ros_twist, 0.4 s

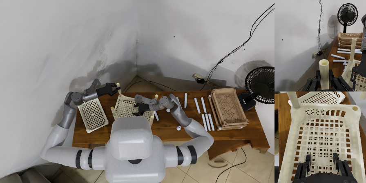R 325 -8 189, 11 74 -67, 99 -15 0, 48. L 428 94 336, 35 -93 -8, -94 -35 0, 17. Camera -84 2 1246, 46 -3 -89, -3 -100 1

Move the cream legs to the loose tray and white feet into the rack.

right_twist: {linear: {x: 0.000, y: -0.002, z: -0.002}, angular: {x: -0.01, y: 0.00, z: 0.00}}
right_gripper: {position: 0.048}
left_twist: {linear: {x: -0.002, y: 0.011, z: -0.014}, angular: {x: 0.04, y: 0.01, z: 0.00}}
left_gripper: {position: 0.000}
